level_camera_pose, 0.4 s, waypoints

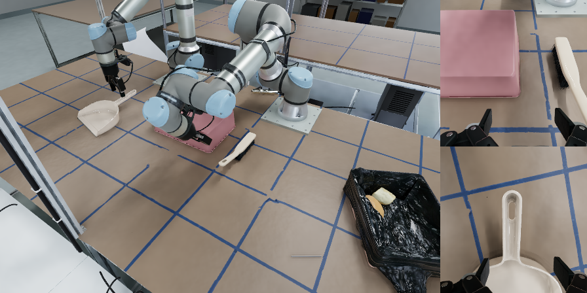R -506 647 1150, 4 100 2, 71 -2 -70, 87. L -79 637 779, 33 78 54, 85 0 -52, 87. Camera 763, 0 65 76, 100 0 0
R374662538504600502571498430087 L480659445533578554585500448087

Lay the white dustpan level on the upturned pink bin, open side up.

R373663542500600500570500429088 L480659445533578554585500448088
